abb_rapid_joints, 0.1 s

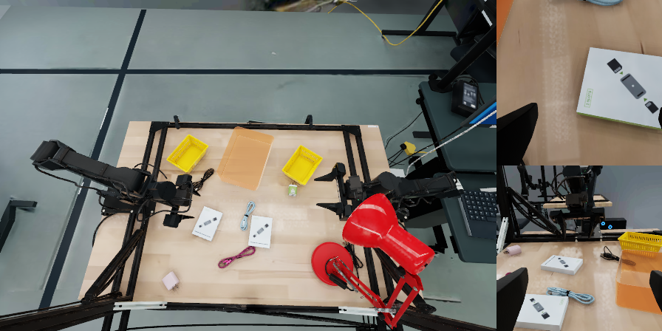R joints 8 2 1 -1 8 1, -10 -214 198, 0 100 -2, 100 0 -2, 80. L joints -13 46 21 -25 -6 -2, -40 224 93, -5 -63 -77, -99 16 -6, 80. Camera -262 14 928, 42 1 -91, 2 -100 0
T_ROB_R: MoveAbsJ [8.2,1.7,1.2,-0.9,7.8,1.3], vmax, fine, tool0;
T_ROB_R: g_MoveTo 79.8;
T_ROB_L: MoveAbsJ [-13.4,46.3,20.9,-25.2,-6.0,-1.6], vmax, fine, tool0;
T_ROB_L: g_MoveTo 79.8;

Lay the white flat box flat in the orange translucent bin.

T_ROB_L: MoveAbsJ [-15.3,56.3,26.5,-33.2,-1.0,1.0], vmax, fine, tool0;
